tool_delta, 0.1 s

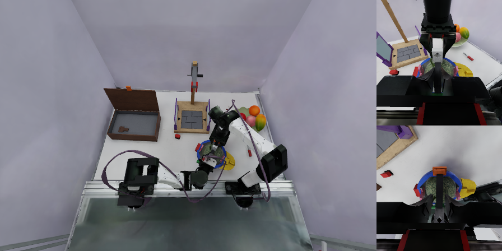R 175 818 356, 4 99 12, 89 2 -45, 38. L 140 809 285, 45 3 89, 89 0 -45, 18. Camera 973, 1 87 50, 100 -2 0

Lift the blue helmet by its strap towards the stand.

R500500500500500500462 L500500500500500500482
